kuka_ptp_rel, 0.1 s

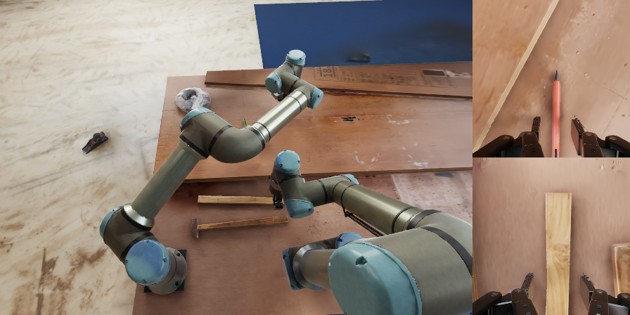R joints 100 -100 151 -141 -90 -77, 248 -122 2, 0 0 -100, -100 6 0, 56. L joints 45 -22 28 -96 -91 18, 719 -227 4, 0 0 -100, 88 47 -1, 38. Camera -123 43 962, 52 -1 -86, -4 -100 -1

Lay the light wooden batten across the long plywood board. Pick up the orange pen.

R: PTP_REL {A1 -0.03, A2 -0.08, A3 -0.07, A4 0.06, A5 0.01, A6 -0.03}
L: PTP_REL {A1 0.01, A2 0.05, A3 0.22, A4 -0.26, A5 0.00, A6 0.01}
L: GRIP(38.5)
